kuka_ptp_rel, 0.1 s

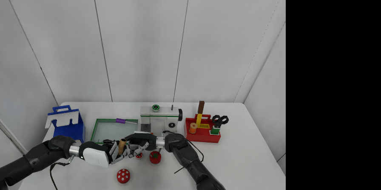R joints -41 -9 31 38 27 7 55, 404 87 145, -68 60 42, 63 77 -9, 51, tips -62 116 175, -56 190 167, -41 122 106, -59 127 97, -85 124 93. L joints -46 56 -66 2 103 9 63, 402 98 196, 73 -64 -24, -65 -76 6, 26, tips -6 129 185, -6 175 180, 5 124 115, 24 130 113, 45 130 116. Camera 9 5 828, 74 1 -67, 0 -100 -1

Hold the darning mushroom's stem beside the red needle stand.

R: PTP_REL {A1 0.10, A2 -0.01, A3 0.08, A4 -0.14, A5 0.05, A6 0.00, A7 -0.13}
R: GRIP(48.5)
L: PTP_REL {A1 -0.02, A2 0.03, A3 0.05, A4 -0.04, A5 -0.05, A6 -0.05, A7 0.01}
L: GRIP(0.1)
